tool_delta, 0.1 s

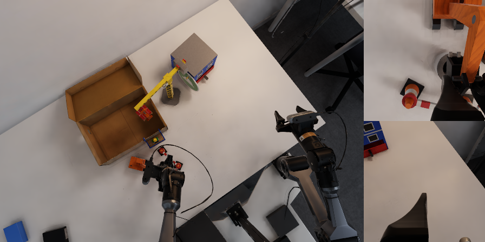R 400 871 177, -14 61 78, 98 -5 22, 77. L -83 1007 -48, -25 97 7, 26 0 97, 28. Camera 1088, 0 99 16, 100 0 0

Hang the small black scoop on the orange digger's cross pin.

R500500500500500500499 L497498507501501501472
